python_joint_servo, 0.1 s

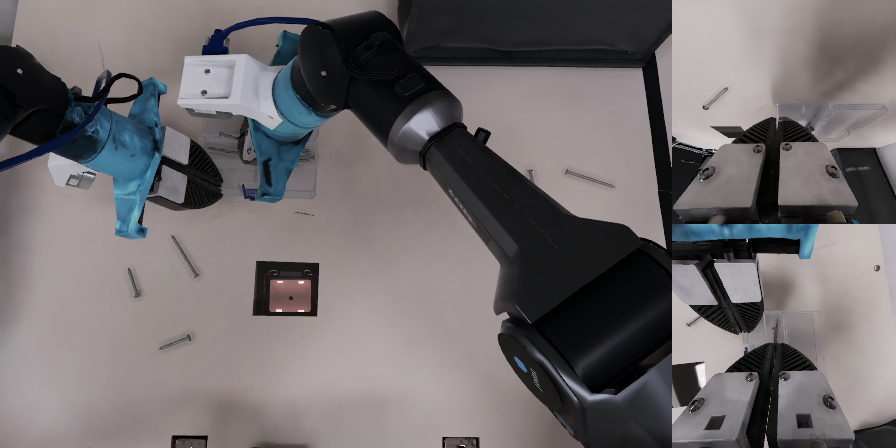R joints 33 125 -105 22 54 -60, 394 73 56, 11 44 -89, 99 -10 7, 2. L joints -6 112 -72 -38 60 -72, 349 122 27, -4 -52 -85, 100 -4 -2, 2. Camera 119 -29 692, 27 1 -96, 0 -100 -1
right.servo_j([0.581, 2.190, -1.827, 0.380, 0.948, -1.047])
right.gripper.move(0.002)
left.servo_j([-0.100, 1.963, -1.265, -0.658, 1.046, -1.248])
left.gripper.move(0.002)

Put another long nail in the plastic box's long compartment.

right.servo_j([0.590, 2.190, -1.869, 0.397, 0.957, -1.058])
right.gripper.move(0.000)
left.gripper.move(0.000)
